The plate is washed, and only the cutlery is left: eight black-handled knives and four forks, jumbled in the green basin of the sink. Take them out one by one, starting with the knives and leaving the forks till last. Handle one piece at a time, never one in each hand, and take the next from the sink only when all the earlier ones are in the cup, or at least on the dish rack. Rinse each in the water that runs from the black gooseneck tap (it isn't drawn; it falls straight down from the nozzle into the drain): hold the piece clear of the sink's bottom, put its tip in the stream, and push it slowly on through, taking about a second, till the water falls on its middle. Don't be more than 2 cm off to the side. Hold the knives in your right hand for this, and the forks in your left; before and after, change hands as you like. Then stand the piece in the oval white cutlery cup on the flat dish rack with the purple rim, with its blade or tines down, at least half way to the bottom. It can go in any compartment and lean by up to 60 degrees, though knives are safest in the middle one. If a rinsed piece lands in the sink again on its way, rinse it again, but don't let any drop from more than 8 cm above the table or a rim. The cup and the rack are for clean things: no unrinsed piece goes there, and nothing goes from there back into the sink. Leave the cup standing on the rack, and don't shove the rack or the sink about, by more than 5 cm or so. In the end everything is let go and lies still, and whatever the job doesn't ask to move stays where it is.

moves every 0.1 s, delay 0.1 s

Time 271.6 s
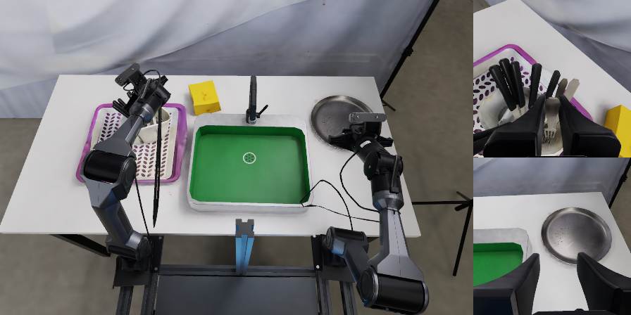C562 R583682365508562578599499490039 L420693412454567559572488569014

L505508500
L505508500
L504507500
L505507500
L504507500
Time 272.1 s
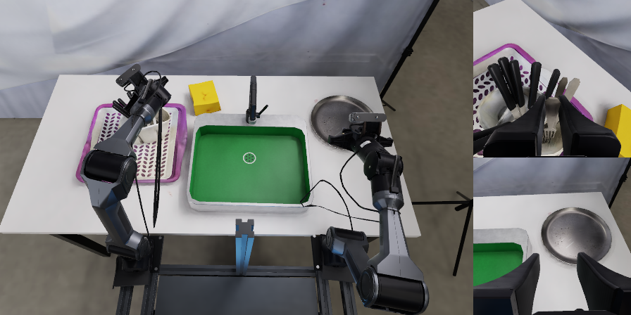C562 R583682365508562578599499490039 L420694412454567559572489568014

L502504500
L501502500
hold
hold
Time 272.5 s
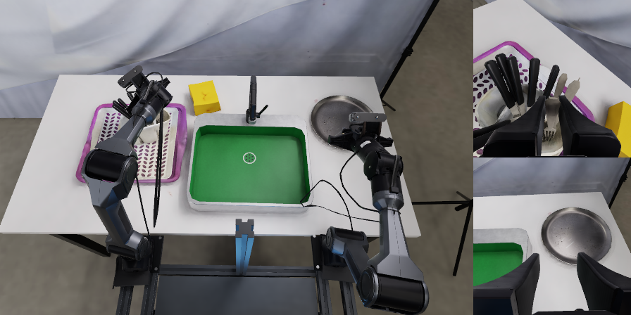C562 R583682365508562578599499490039 L421695412455567559573490568014

L500500500500500500527
L500499500500500500527
L500499500500500500520
hold
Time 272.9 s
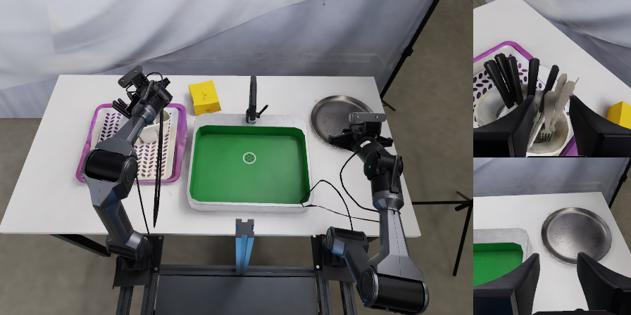C562 R583682365508562578599499490039 L421695412455567559573489568040

hold
hold
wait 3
L503493496
L505487492
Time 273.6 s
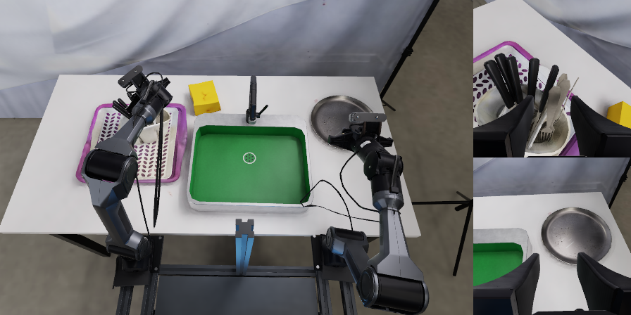C562 R583682365508562578599499490039 L421695412455567559573489568040

L509476486
L511467481
L511465476498503498500
L509466472496506497500
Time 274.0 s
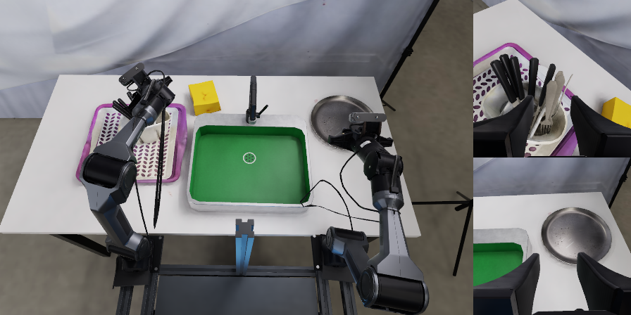C562 R583682365508562578599499490039 L425689408455567560574490567040

L505474467494512496500
L502479464492516495500
L501489474494512497500
L496497476495513497500
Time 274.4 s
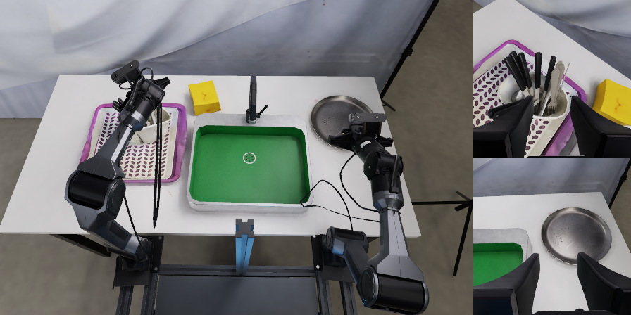C562 R583682365508562578599499490039 L427679398465572561581491557040

L495502476495514497500
L494501476496515497500
L496500481498513498500
L497500485500511498500
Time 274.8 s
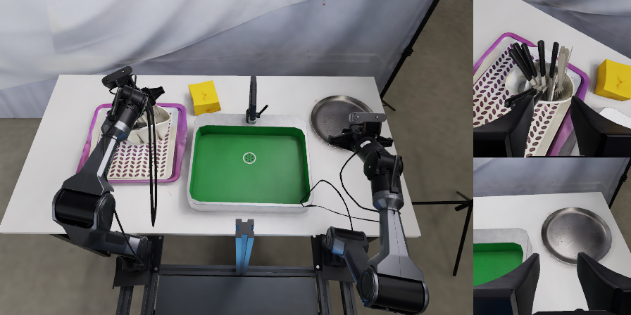C562 R583682365508562578599499490039 L425679390476576561589492545040

L498500488501509499500
L498500490501507498500
L498500491501506498500
L498500492501505498500
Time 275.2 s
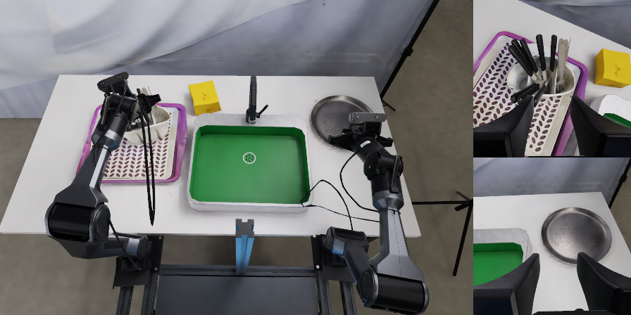C562 R583682365508562578599499490039 L425679386483576562593492536040

L498500492501505499500
L498499493502505499500
L499499496502503498500
hold
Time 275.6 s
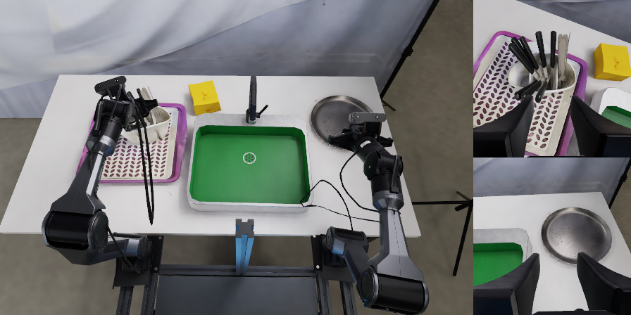C562 R583682365508562578599499490039 L424679383486576563595492531040

hold
hold
hold
hold
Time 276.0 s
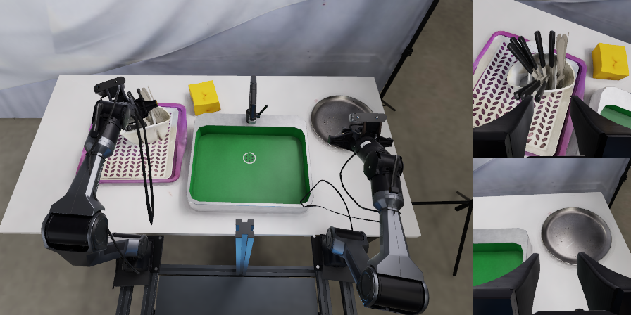C562 R583682365508562578599499490039 L424679383487576564595491530040

hold
hold
hold
hold
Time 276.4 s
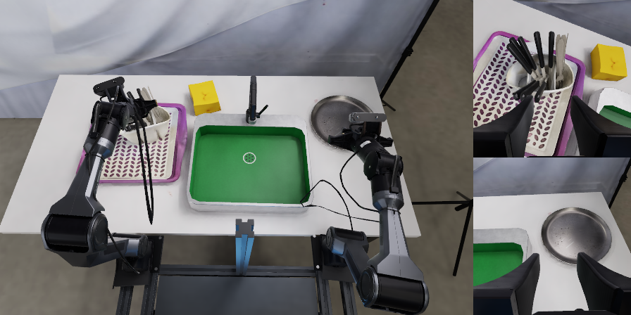C562 R583682365508562578599499490039 L424679383488576564595489530040

hold
hold
hold
hold
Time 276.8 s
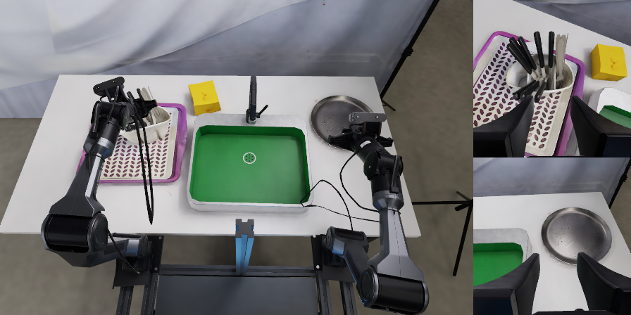C562 R583682365508562578599499490039 L424679383488576564595489530040

hold
hold
hold
hold
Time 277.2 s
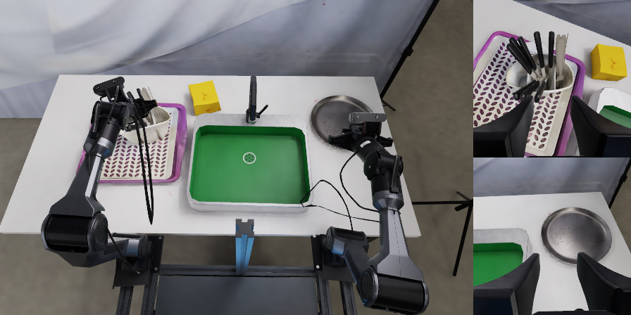C562 R583682365508562578599499490039 L424679383488576564595489530040

hold
hold
hold
hold
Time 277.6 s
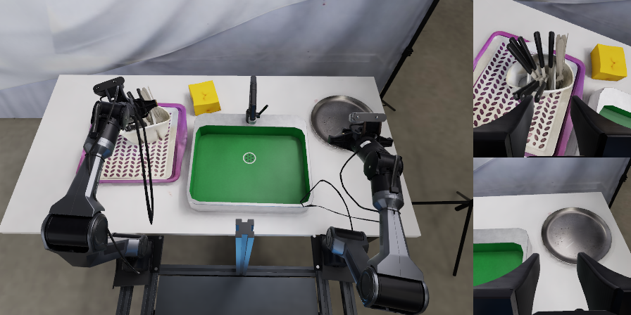C562 R583682365508562578599499490039 L424679383488576564595489530040

done
